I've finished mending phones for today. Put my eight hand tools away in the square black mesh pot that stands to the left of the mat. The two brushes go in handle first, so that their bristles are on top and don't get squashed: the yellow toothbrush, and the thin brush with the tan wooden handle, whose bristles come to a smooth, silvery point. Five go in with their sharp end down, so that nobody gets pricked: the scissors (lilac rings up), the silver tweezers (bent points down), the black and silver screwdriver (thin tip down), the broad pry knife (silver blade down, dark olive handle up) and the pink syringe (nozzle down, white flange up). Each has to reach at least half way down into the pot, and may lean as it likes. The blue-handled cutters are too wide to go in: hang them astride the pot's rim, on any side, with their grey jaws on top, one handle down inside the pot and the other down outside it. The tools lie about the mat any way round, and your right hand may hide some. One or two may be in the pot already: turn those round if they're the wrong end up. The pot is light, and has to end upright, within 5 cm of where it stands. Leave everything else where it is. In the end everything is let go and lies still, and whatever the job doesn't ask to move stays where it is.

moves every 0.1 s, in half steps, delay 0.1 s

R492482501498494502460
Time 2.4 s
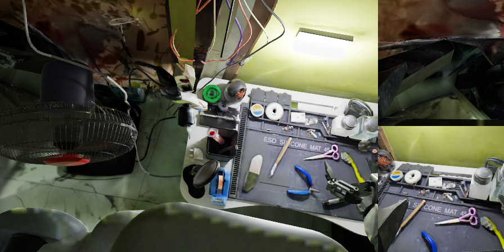C577 R594706280491556582600503508102e576651132 L387707354539582542574500433102e371653234

R484464503497486505460
R461458509494478503460
R443466512492474501460e584460518
R445472511494476501460e582454517
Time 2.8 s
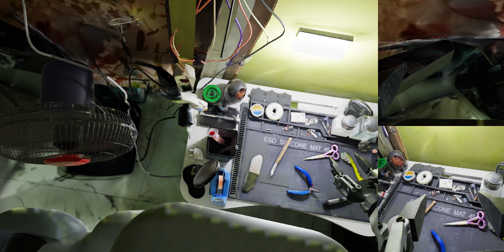C577 R589700281481558579598507519055e583649134 L387707354539582542574500433102e371653234

R443488510494476499471
R435494511492476499486
R435492513494478499500e582466539
R433494513493476497500e594454551
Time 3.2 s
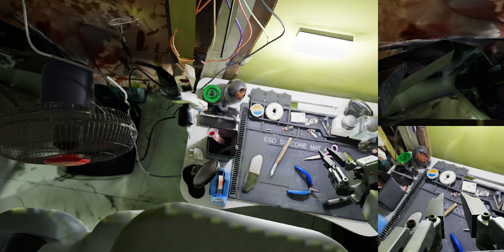C577 R577697284469562572594508534021e598644139 L387707354539582542574500433102e371653234

R428504508489474496500
R437502509491478495500
R437502513493478495500e588460579
R429508512491474493500e603442606
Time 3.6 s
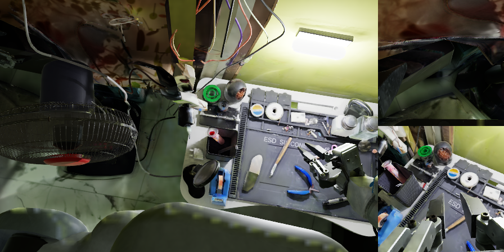C577 R565697286460567563588508547020e615637152 L387707354539582542574500433102e371653234

R438510506493476493500
R440512508492478491500
R435514511490476489500e578426653
R446512507492478489500e562424640
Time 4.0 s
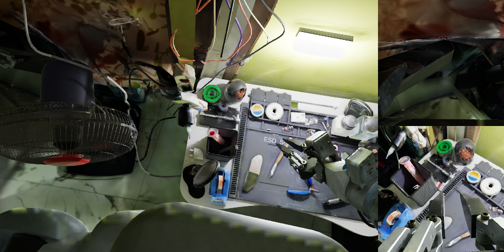C577 R552699288455573551580507560020e632627174 L387707354539582542574500433102e371653234

R450518506490478488500
R442522508487476486500
R445524509489470482500
R453522510488470480500e474400687
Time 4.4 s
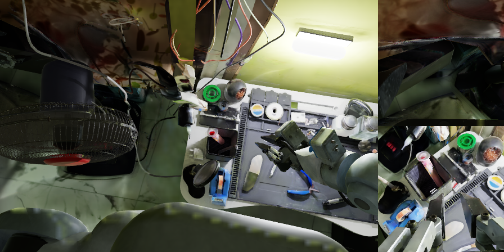C577 R540703289454580537569506572020e640609207 L387707354539582542574500433102e371653234

R463522510487472480500e453404670
R472520513488474478500
R477520510486474478500
R477518508486474478500e418428617
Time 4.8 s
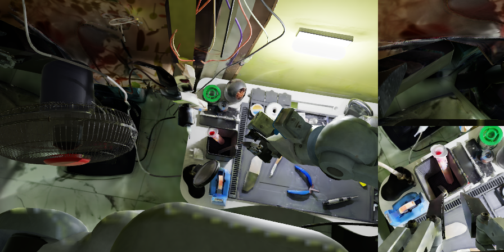C577 R532707290460590520554505584020e631592240 L387707354539582542574500433102e371653234

R481516509488476478500e404422607
R488514510488476478500
R491516508486476478500
R489516510488476478500e391448575
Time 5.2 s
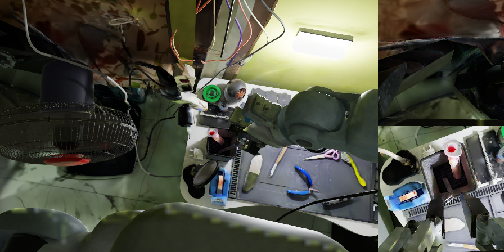C577 R529711290472596504539507592020e614580260 L387707354539582542574500433102e371653234

R493510507494486487500e409446548
R499510508494488487500
R501514504491486485500
R495514505491484485500e409470538
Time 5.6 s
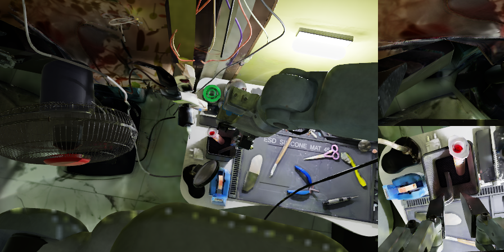C577 R527713291483598495529510595020e598572270 L387707354539582542574500433102e371653234

R495512505494488487500e408466530
R501510508496490487500
R501512504494490489500
R500510502495492493500
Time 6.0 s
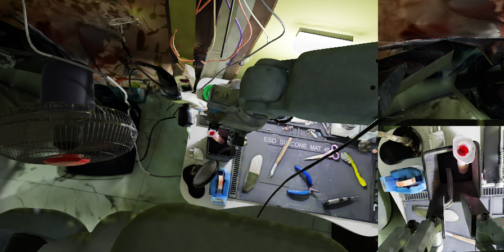C577 R527715291493599489522512597020e583569276 L387707354539582542574500433102e371653234

R498506500497496496500e469494507
Re478492502
hold
hold
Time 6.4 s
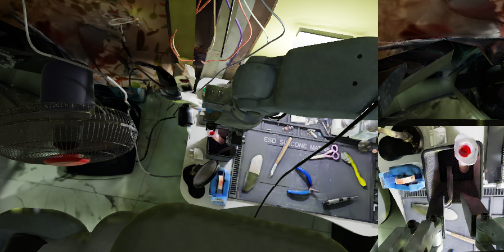C577 R526716291496599487519513597020e578568278 L387707354539582542574500433102e371653234

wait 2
R502510498
R502518498
R501538494
R499548492
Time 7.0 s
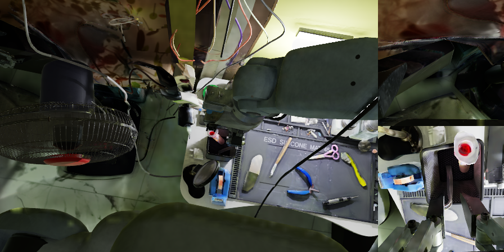C577 R527719291496599487520513597020e578570279 L387707354539582542574500433102e371653234

R501534492
R499528494
R498532498
R499534492
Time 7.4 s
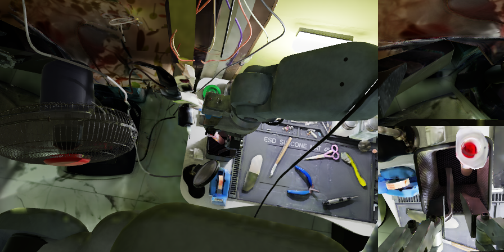C577 R526726290496599487520513597020e577575282 L387707354539582542574500433102e371653234

R499524496
R500518498e510522509
R500516498e512522508
R497516496
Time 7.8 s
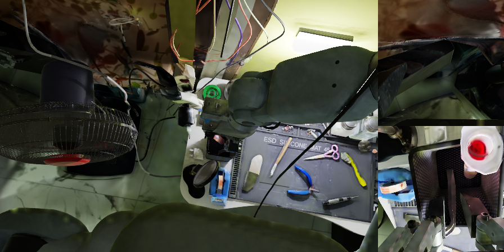C577 R526730289496599487519513597020e577579285 L387707354539582542574500433102e371653234

R498514498
R500512500
R500512500
R500514498
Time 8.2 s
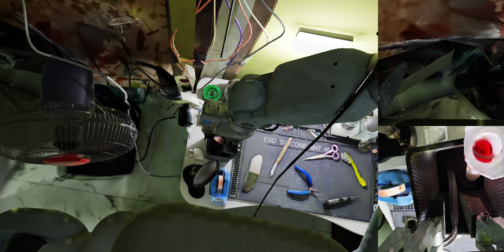C577 R526733289496599487520514597020e578582286 L387707354539582542574500433102e371653234

R500510498500500500479
R500504498500500500479
R500502500500498500488
R500502500500498500491
